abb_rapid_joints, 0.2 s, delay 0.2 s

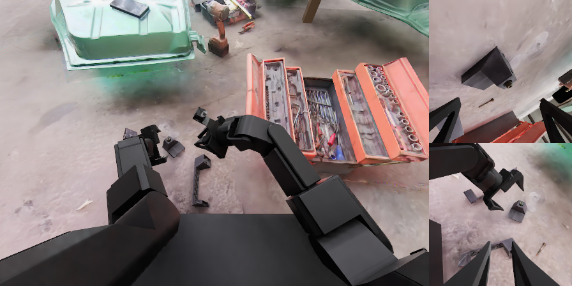R joints -17 4 28 -83 -19 44 50, 504 71 266, 22 73 -65, 95 -30 -2, 25. L joints 24 7 40 54 57 41 -38, 593 239 88, 55 -29 -78, 83 29 48, 99. Torso joints 328. Base. Camera 219 27 758, 49 0 -87, 0 -100 0
T_ROB_R: MoveAbsJ [-17.4,4.1,28.3,-82.8,-19.3,44.2,50.3], vmax, fine, tool0;
T_ROB_R: g_MoveTo 24.9;
T_ROB_L: MoveAbsJ [24.5,7.5,40.3,54.5,57.0,41.2,-38.5], vmax, fine, tool0;
T_ROB_L: g_MoveTo 99.3;
Set_torso [327.9];
Set_base [0.0,0.0,0.0];

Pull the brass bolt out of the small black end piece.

T_ROB_R: MoveAbsJ [-18.0,4.6,28.3,-83.1,-19.3,44.2,50.2], vmax, fine, tool0;
T_ROB_R: g_MoveTo 24.6;
T_ROB_L: MoveAbsJ [23.9,7.9,40.3,54.5,57.0,41.2,-38.4], vmax, fine, tool0;
Set_base [-0.1,0.0,0.0];
